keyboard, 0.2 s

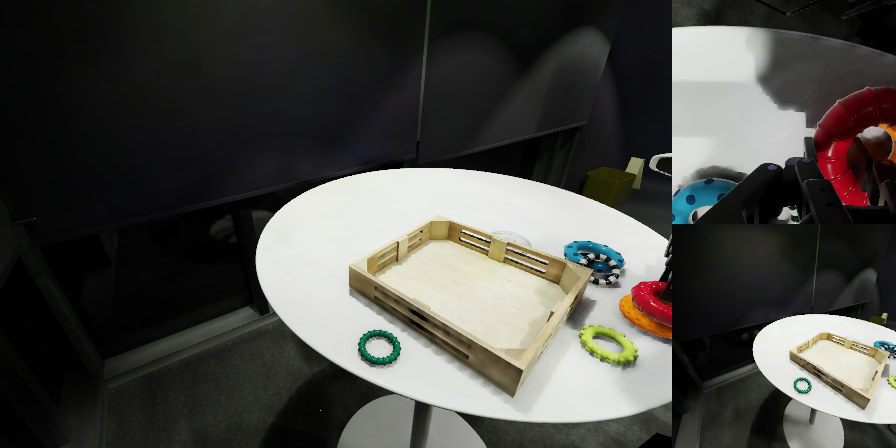R 508 353 399, -1 100 0, -58 0 -82, 30. Camera 396, -2 48 88, 100 4 0

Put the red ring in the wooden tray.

> a16 r25 x30
